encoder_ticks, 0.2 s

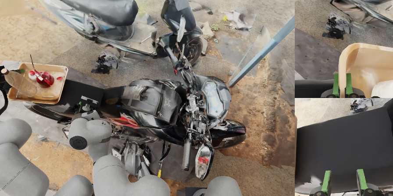R joints -83 -56 131 -96 -8 174 106, 478 367 933, 72 27 -64, -11 -86 -49, 38. L joints 52 65 -15 -53 -39 129 66, 704 806 916, 67 -27 -69, -4 -94 33, 10. Camera 111 -21 1910, 40 3 -92, 3 -100 -2
1109,1406,3540,952,1956,4032,3257,38,2642,2785,1881,1440,1601,3513,2804,10

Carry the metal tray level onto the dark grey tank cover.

1109,1406,3540,952,1956,4032,3257,38,2649,2679,1863,1263,1571,3572,2850,0
